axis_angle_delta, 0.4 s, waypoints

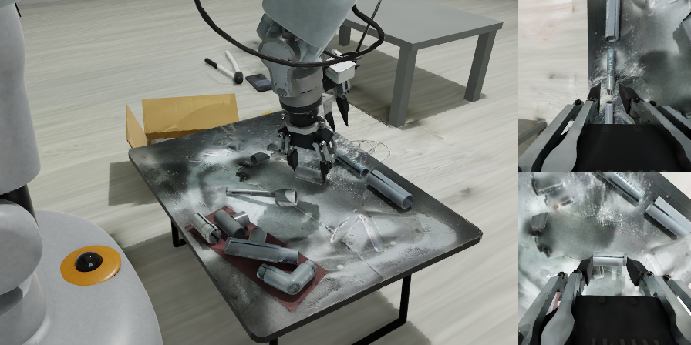R 513 -38 319, 26 12 -96, 50 -87 3, 53. L 648 48 348, 20 -27 -94, -98 2 -21, 31. Camera 28 -651 823, 44 72 -54, 85 -52 0

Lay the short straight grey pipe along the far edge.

right position: 4.3 -5.4 0.1; rotation: 0.03 -0.28 -0.96 8.8; gripper: 3.5
left position: -2.4 -0.8 -0.2; rotation: -0.05 0.41 0.91 4.7; gripper: 5.2
